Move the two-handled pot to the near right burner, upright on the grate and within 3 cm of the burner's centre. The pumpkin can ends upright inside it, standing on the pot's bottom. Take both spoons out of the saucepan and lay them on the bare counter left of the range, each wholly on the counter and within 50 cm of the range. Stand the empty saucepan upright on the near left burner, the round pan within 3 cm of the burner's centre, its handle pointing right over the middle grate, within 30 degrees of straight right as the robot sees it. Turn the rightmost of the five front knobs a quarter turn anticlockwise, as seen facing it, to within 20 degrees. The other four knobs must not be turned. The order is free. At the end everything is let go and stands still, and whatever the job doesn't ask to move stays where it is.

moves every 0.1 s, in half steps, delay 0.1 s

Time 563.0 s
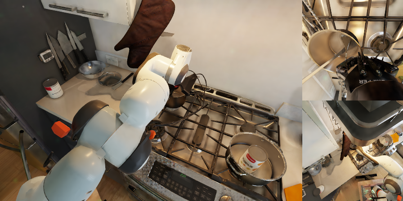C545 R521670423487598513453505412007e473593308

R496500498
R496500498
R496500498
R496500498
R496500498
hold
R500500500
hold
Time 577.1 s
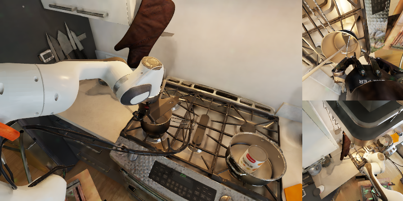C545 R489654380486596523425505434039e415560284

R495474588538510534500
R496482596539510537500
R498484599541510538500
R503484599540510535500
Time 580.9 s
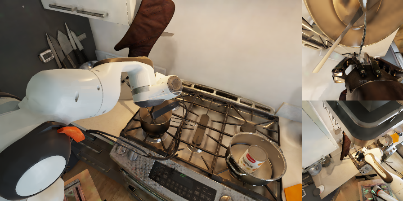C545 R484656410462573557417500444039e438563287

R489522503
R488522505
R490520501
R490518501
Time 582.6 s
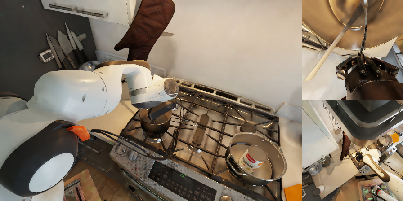C545 R482660412462573557417500445008e439564288

R500498496498500499492
R500498496498500499492
R500498496
R500498496
R500498496
R500498496
R500498496
hold
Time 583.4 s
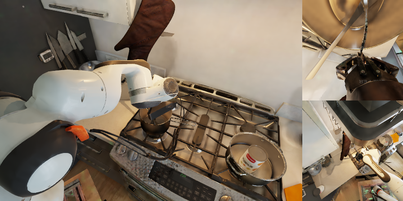C545 R483660411463573557416500445008e439564288

hold
hold
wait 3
R496492503495498497492
R493482508488498493492
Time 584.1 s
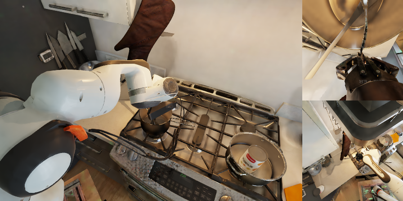C545 R483660411463575556416500445008e438563288

R487458520478498486492
R479434534470500479492
R469414545464500474492
R460404549461500472492
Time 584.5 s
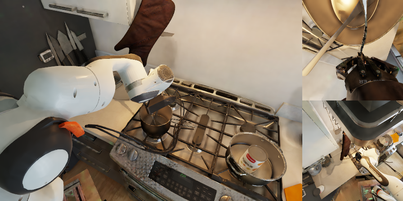C545 R481655412471585544416499445008e435563288

R439424533474502481492
R424448518487504491492
R414474499495506497492
R434490492
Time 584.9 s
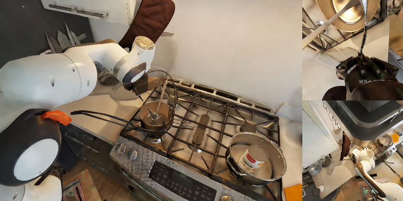C545 R471645415480592533415500447008e429562288

R425496487498504499492
R415496486501504503492
R401496485503506504492
R417494489504504502492
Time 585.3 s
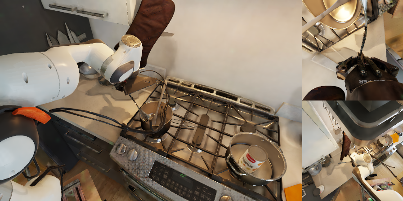C545 R459646412481593531414499449008e419561286

R415500497503506499492
R410506506503506499492
R401512515504508500492
R419510520506506501492
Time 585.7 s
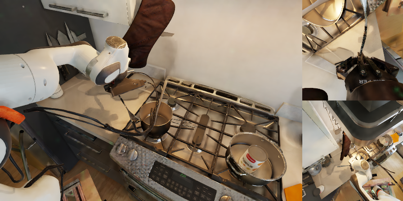C545 R447648410483594528412498452008e411561284

R426516532507506499492
R428522545509506500492
R419528556508508502492
R433522552508506502492
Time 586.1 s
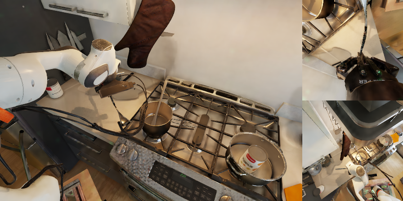C545 R436653412485595528410499456008e408561284

R438526560506504501492e557500524
R442530569506504501492e583500536
R434538580505504503492
R436532577507500508492
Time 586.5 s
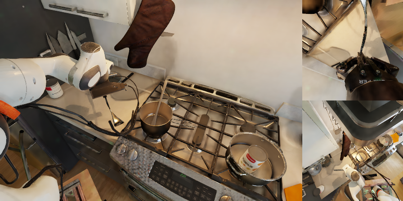C545 R431658416491596527409503460008e412561286

R429532584508500511492
R428528591507502513492
R422530599507502513492
R426522590508500515492
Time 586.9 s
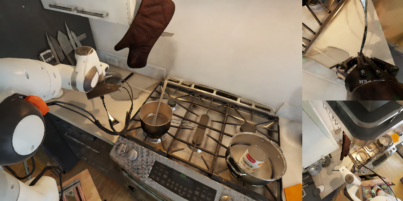C545 R423665423494596526408505462008e425563293

R424528591508502515492
R426534590506502515492
R422540594505504512492
R430534583503502511492
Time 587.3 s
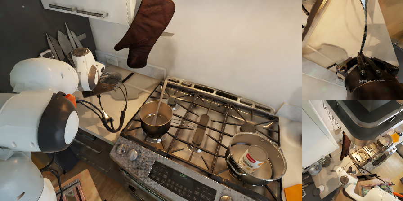C545 R415670431493596527407504464008e434567302

R430542583503502511492
R430550583501502510492
R429558584501504507492
R436552572501502507492
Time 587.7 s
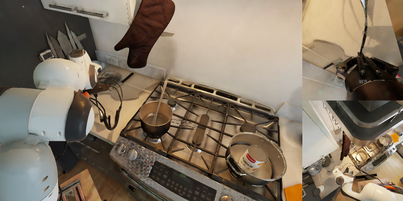C545 R409675437493596527406503466008e437572309

R448560558501502507492
R464560546501500507492
R473560538501500507492
R474556536502498505492
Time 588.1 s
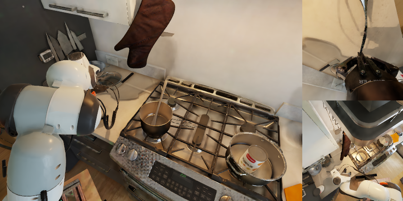C545 R406683441493596526405502468008e439577317

R473544533503498506492
R472540530503498506492
R471534528503498506492
R474532527504498505492
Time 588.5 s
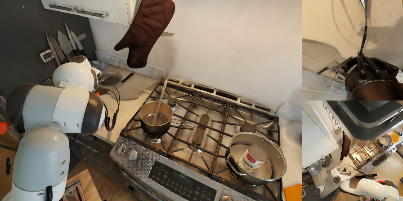C545 R406687442493596525405501468008e439579319

R474532527504498505492
R472532526504498505492
R473534524504498505492
R473534524504498505492
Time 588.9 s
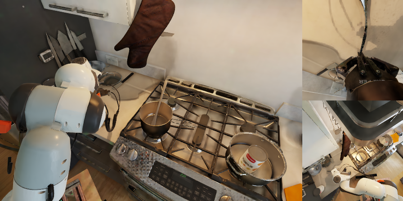C545 R405689442493596525405502468008e440580320

R473530524504496505492
R473524524503496506492
R474520522503496506492
R474516522504498505492
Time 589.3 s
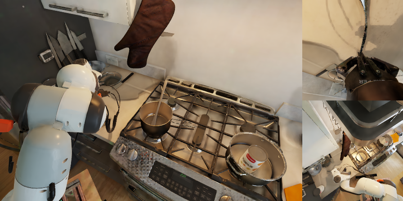C545 R405691442493596525405501468008e440581321

R474516522504498505492
R474516522504498505492
R478516520503498504492
R483514514
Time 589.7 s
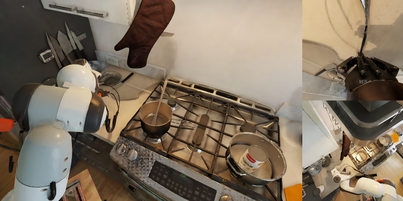C545 R403691444492596527405501467008e439582322

R491512509
R497506505
hold
hold
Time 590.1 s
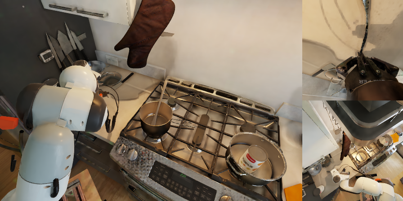C545 R402693446491596527405500467008e440583324

R502496496
R502496496
R502496496
R502496496
R502496496
R502496496
R502496496
R502496496
R502496496
R502496496
R502496496
R502498496
R502500496
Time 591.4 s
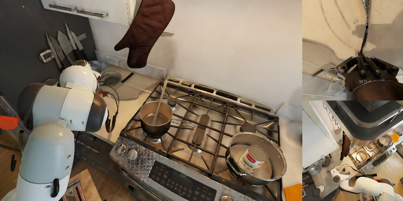C545 R402693446491596527405500467008e440584324

R501500494
R501502494500500500530
R501502494500500500530
R501502494500500500530
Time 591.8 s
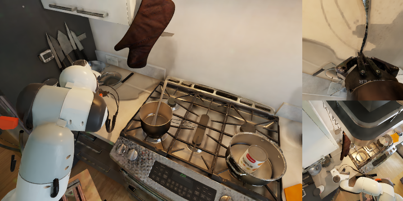C545 R402692446491596527405500467023e439583324

R500502496499500502519
R502504496499500502510
R501504498
hold
